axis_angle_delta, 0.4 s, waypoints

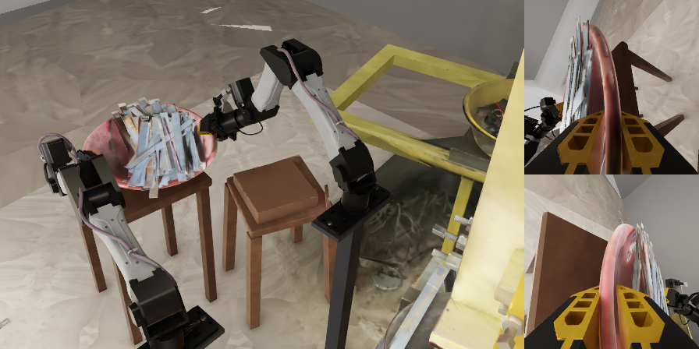R -653 -36 647, -55 73 -41, 20 59 78, 14. L -560 278 642, -74 -45 -50, 16 61 -78, 13. Camera 583 -605 1651, -55 54 -63, 70 71 0

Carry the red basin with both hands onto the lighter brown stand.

right position: 0.0 -0.1 -0.3; rotation: -0.80 0.58 -0.16 1.5; gripper: 0.0
left position: 0.1 -0.1 -0.2; rotation: -0.17 -0.67 0.72 0.3; gripper: 0.0
